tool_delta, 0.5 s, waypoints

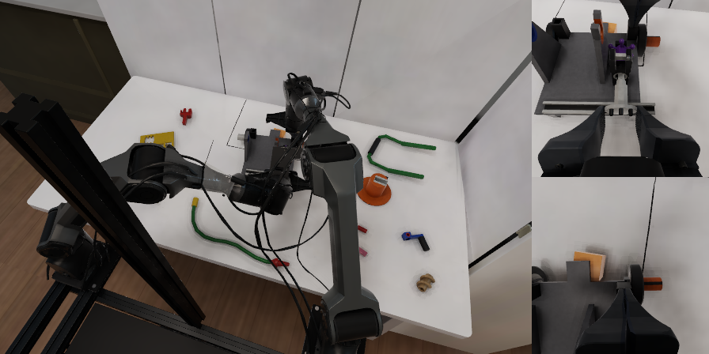R 86 715 661, 5 96 26, 98 -1 -17, 0. L 43 727 514, 12 69 71, 99 -1 -16, 35. Camera 799, 0 82 57, 100 0 0

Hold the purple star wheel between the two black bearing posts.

R498499505500499499500 L513497514500500501465
